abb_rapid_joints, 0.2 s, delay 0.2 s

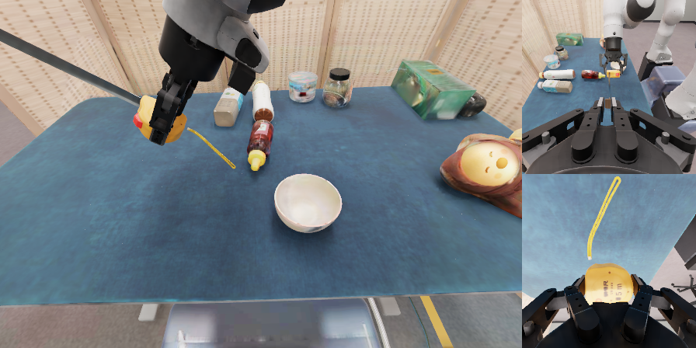R joints -20 20 64 -136 36 162 47, 388 182 175, -6 57 -82, -100 -10 1, 64. L joints 12 18 43 -97 -43 62 99, 411 492 370, 0 -82 -57, -100 -3 4, 11. Camera 105 -5 357, 69 8 -72, 9 -100 -3
T_ROB_R: MoveAbsJ [-20.0,19.7,64.3,-135.7,35.9,161.6,46.5], vmax, fine, tool0;
T_ROB_R: g_MoveTo 63.7;
T_ROB_L: MoveAbsJ [12.4,18.4,43.1,-96.7,-42.5,62.3,98.8], vmax, fine, tool0;
T_ROB_L: g_MoveTo 10.7;

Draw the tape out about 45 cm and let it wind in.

T_ROB_R: MoveAbsJ [-19.9,20.0,64.3,-135.5,35.8,161.6,46.5], vmax, fine, tool0;
T_ROB_R: g_MoveTo 24.0;
T_ROB_L: MoveAbsJ [5.6,6.7,42.3,-113.8,-40.7,75.3,96.2], vmax, fine, tool0;
T_ROB_L: g_MoveTo 0.0;
